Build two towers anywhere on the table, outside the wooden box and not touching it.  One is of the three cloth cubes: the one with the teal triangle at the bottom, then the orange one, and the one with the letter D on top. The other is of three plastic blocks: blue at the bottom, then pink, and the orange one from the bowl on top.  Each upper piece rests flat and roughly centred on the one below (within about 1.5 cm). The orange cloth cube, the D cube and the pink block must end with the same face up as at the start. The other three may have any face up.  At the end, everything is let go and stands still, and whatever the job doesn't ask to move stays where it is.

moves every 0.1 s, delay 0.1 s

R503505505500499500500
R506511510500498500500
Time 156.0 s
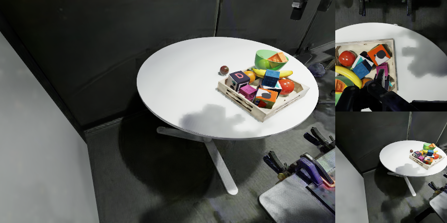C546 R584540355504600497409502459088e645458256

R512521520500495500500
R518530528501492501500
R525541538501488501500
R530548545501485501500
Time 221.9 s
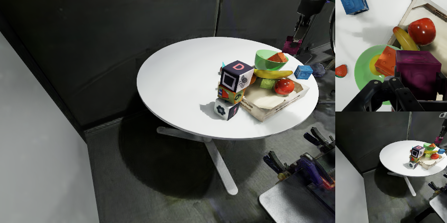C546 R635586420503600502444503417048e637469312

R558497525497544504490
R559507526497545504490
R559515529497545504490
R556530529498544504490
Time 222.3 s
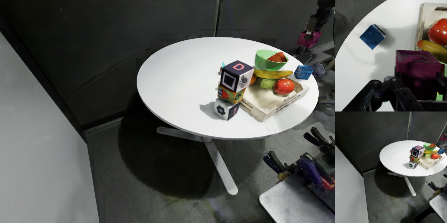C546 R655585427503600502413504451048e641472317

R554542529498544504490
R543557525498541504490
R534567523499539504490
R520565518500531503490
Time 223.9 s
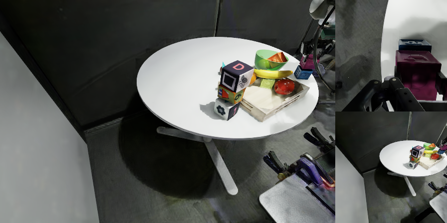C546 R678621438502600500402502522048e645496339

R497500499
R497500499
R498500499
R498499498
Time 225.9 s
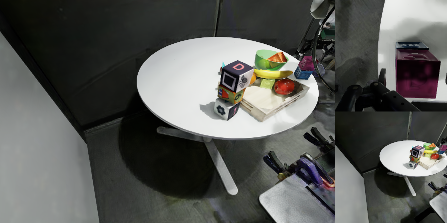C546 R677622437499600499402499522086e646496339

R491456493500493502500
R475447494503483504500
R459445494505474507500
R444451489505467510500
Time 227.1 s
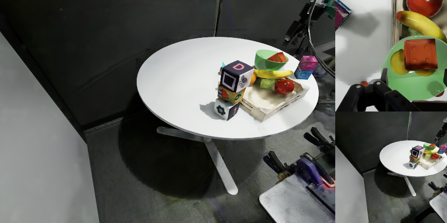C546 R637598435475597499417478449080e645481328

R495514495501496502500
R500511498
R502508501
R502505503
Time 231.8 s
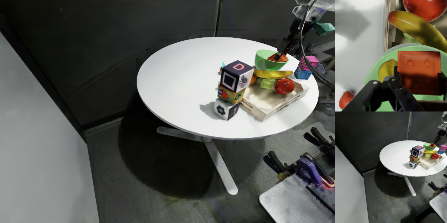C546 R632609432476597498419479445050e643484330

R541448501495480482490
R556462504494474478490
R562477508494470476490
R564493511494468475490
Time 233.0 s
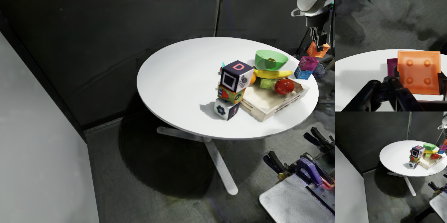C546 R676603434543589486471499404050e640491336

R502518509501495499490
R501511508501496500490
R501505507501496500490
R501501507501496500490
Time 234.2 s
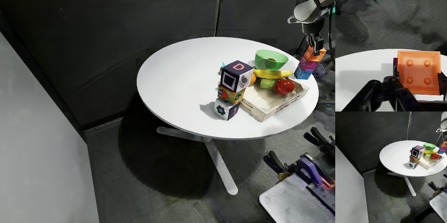C546 R677609436545589489476500403050e640494338

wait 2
R499500502
R499500504
R499503504
R499506503
R500506501500500500538
R500505501500500500538
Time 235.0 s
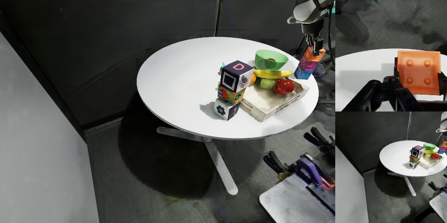C546 R677610437545589489477500403050e640495338

R500503501500501500538
R500501501500501500531
R497495502500501500521
R494490502500501500512
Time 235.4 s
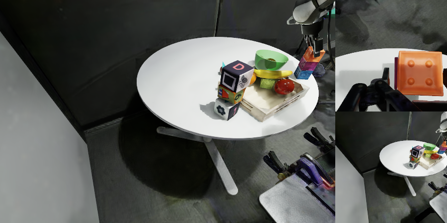C546 R677610437545588489477500403081e640495339

R489478503
R485467501
R482454499
R481445496
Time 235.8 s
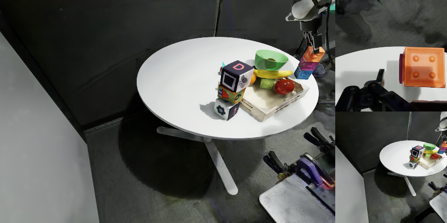C546 R675606440546588491477502403088e639494338

R483447494
R485452492498501502500
R489469491497501503500
R492484490497501503500
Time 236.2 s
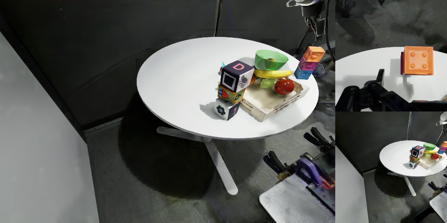C546 R672591442547588492478503403088e637490335

R494494490497502503500
R494499490497502503500
R494500491497502503500
R494499491498502503500
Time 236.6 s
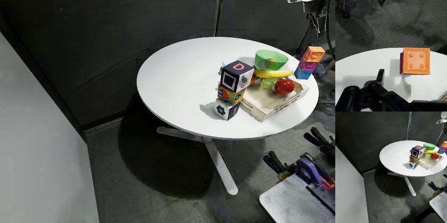C546 R671588441547588491478502403088e637489334

R494499493498502503500
R496498495
R498497497
R500497499
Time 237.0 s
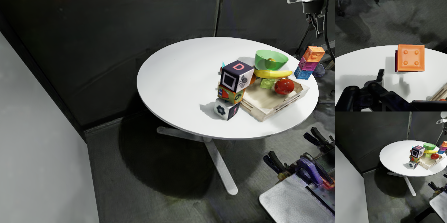C546 R670589439545588488476500403088e637489334

hold
hold
hold
hold
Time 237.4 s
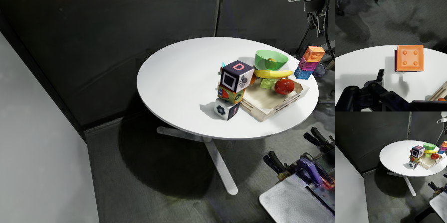C546 R670588439545589488476499403088e638488334

hold
hold
hold
hold
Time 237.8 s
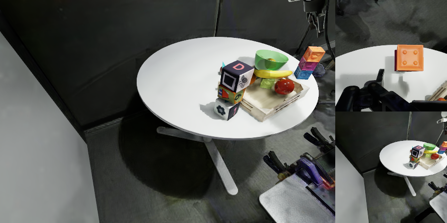C546 R670588439545589488476499403088e638488334

hold
hold
hold
hold
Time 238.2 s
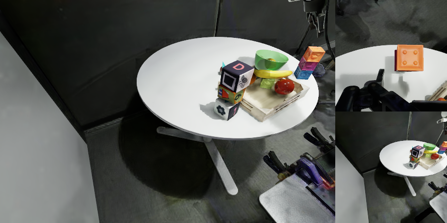C546 R670588439545589488476499403088e638488334

hold
hold
hold
hold
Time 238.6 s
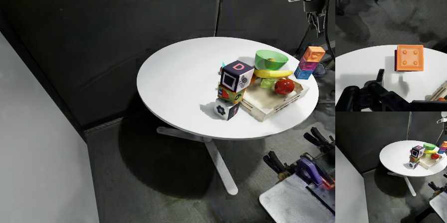C546 R670588439545589488476499403088e638488334

done
